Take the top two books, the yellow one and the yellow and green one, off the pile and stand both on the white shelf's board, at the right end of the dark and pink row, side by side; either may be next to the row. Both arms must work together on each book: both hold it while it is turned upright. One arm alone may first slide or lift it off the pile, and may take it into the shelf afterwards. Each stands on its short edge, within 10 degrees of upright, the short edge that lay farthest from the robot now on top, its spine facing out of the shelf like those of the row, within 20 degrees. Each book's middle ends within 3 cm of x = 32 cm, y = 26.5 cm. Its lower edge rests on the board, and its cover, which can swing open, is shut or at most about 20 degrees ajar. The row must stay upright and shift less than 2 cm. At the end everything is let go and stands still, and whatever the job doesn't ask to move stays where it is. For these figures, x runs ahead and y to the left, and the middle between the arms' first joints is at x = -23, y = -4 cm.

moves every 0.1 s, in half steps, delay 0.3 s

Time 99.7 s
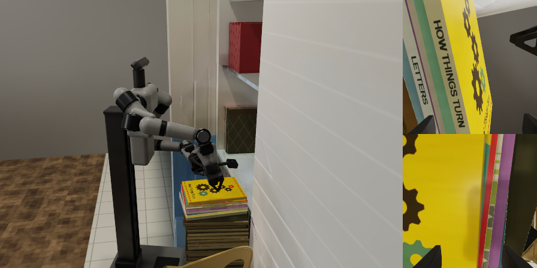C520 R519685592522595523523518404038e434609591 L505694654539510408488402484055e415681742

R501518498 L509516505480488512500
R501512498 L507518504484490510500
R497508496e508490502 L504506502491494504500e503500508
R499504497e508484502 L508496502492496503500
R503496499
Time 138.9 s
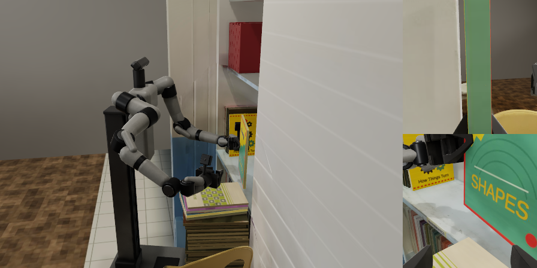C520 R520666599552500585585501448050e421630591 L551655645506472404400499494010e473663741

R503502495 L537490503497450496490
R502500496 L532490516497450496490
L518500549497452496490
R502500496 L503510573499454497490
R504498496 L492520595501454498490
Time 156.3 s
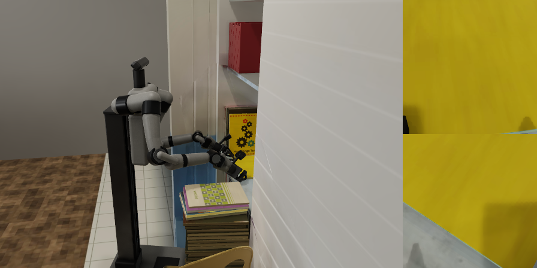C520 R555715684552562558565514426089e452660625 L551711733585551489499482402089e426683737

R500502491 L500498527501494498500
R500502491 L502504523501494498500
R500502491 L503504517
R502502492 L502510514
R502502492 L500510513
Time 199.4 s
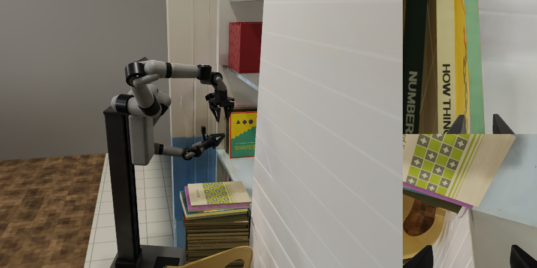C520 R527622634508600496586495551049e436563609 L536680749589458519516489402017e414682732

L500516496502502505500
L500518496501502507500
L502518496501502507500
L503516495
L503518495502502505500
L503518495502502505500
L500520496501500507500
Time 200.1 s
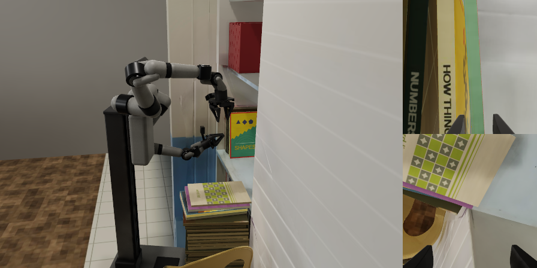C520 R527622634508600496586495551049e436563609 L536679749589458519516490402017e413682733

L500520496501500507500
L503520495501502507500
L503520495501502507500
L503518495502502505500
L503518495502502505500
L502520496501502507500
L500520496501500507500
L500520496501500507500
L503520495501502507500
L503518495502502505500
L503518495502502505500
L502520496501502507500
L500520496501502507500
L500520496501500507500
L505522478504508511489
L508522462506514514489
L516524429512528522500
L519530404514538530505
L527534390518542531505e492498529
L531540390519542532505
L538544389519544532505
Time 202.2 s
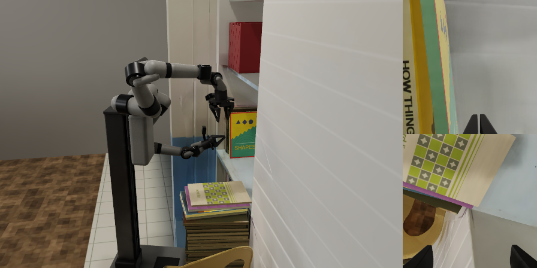C520 R527622634508600496586495551049e436563609 L538680740593465505504495400001e412682735

L544534390519544530505
L546538391520544528500
L544540392520542528500e574500535
L541548393520540531500e583496531
L535550395519540530500
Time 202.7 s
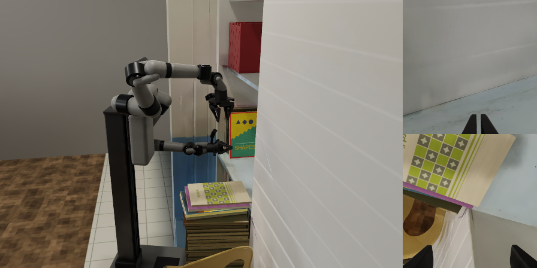C520 R527622634508600496586495551049e436563609 L547686711593490466466504406002e417682741

L532552397517536524500
L527556399515532523500
L521558396515530523500
L523552397516528522500
L518550406513524518500
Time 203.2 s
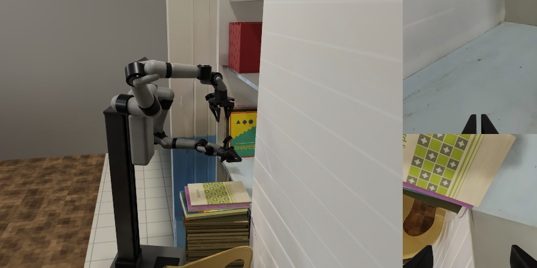C520 R527622634508600496586495551049e436563609 L557695683575514436435505425003e437681745

L515546413512520517500
L508542430509514513500
L503536441506510510500
L499530462505506507500
L496526473506504505500e521488490
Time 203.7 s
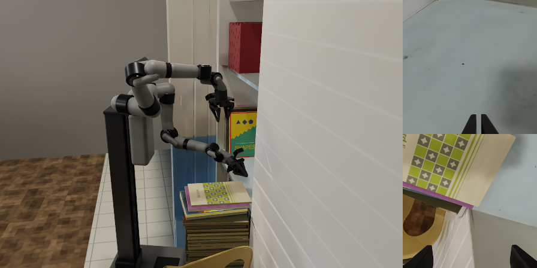C520 R527622634508600496586495551049e436563609 L562705659557530423420501440003e455675737

L495520488505502503500
L496518500
L496520504
L496520504
L496520504
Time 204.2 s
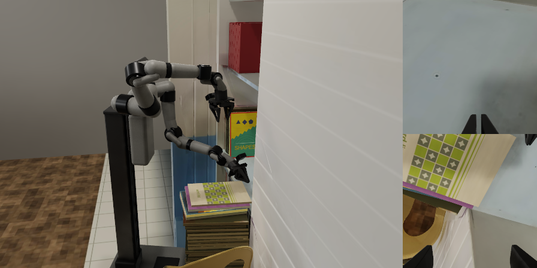C520 R527622634508600496586495551049e436563609 L562708651553532422417501444003e461672732

L496520504504500506500
L496520504504500506500
L496514503
L496516504
L496516504
L496516504
L496516504
L496516503
L496512503
L498508504
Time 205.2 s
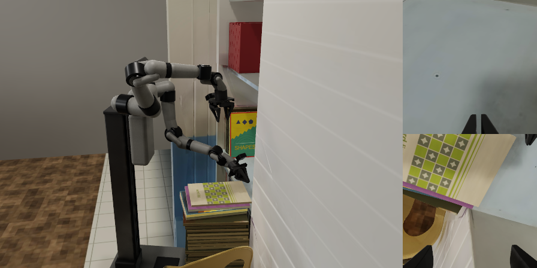C520 R527622634508600496586495551049e436563609 L562708651553533422417500444003e461672732

L499506502
L499506502
L499504502
L497506501
L499506502
L499504502
L499506502
L499506502
L499506502
L497506501
L494506499
L490508497
L484508492
L482506486
L479506485
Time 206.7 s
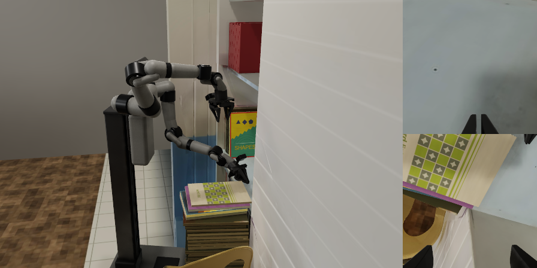C520 R527622634508600496586495551049e436563609 L562709651552534422417500444003e461672732

L479506485
L479502485
L479502485
L476504481
L476506481
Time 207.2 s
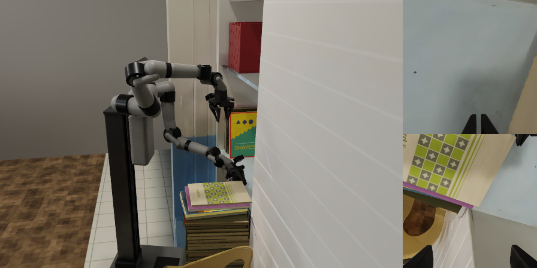C520 R527622634508600496586495551049e436563609 L558709647552534422417499444003e459673732

L477506484
L471508478
L471508478
L475506483
L486504493
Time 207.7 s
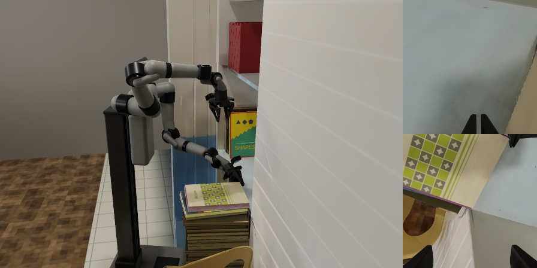C520 R527622634508600496586495551049e436563609 L554709644553534422418500443002e457674731

L492504498
L502498514
L511490526
L516484539
L514488547
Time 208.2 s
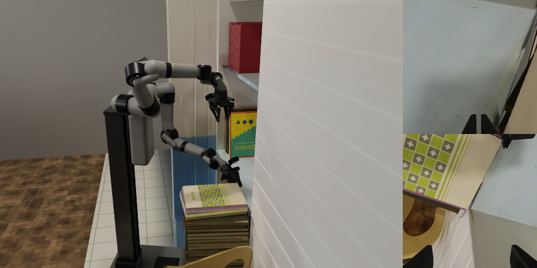C520 R527622634508600496586495551049e436563609 L552709642553534422417500444002e456674731

L504478549
L495472554
L493480546
L492494538
L490506520
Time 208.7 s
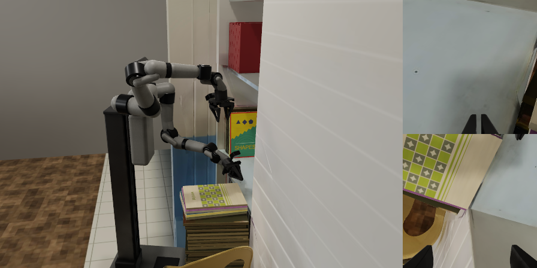C520 R527622634508600496586495551049e436563609 L554703652553533422417500444003e455675737

L495506509
L496504503
L497502501
L497504501
L496504503
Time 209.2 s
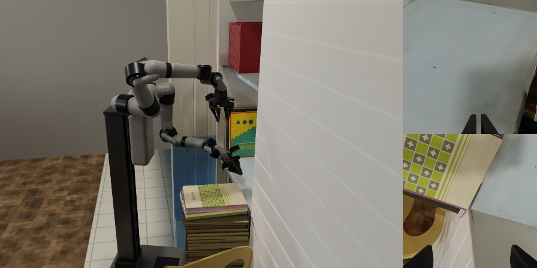C520 R527622634508600496586495551049e436563609 L553700658553534422417500444003e453676742

L496504503
L497504501
L497504501
L496504503
L496504503
L497504501
L497504501
L496504503
L497504501
L497504501
L497504501
L496504503
L496504503
L497504501
L497504501
L497504501
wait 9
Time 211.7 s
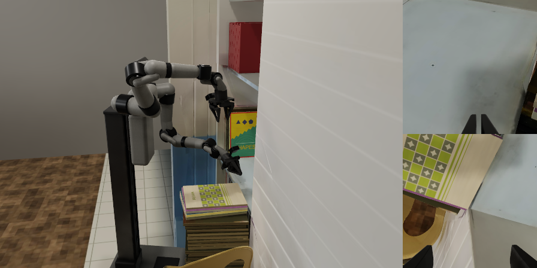C520 R527622634508600496586495551049e436563609 L553701658552534422417500444003e453676742

hold
hold
hold
hold
hold
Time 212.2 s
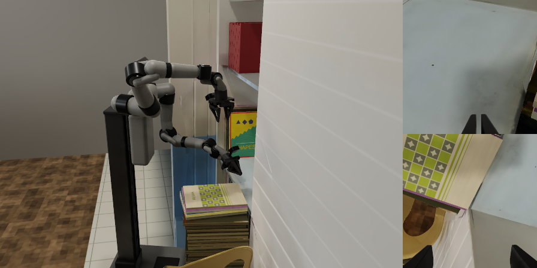C520 R527622634508600496586495551049e436563609 L553701658552534422417500444003e453676742

hold
hold
hold
hold
hold
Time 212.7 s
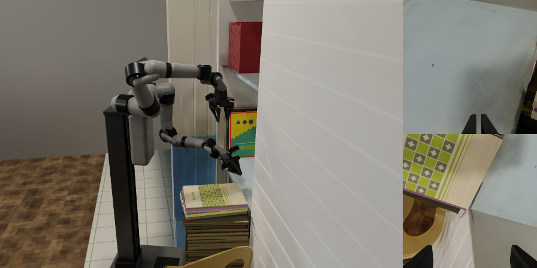C520 R527622634508600496586495551049e436563609 L553701658552534422417500444003e453676742

done
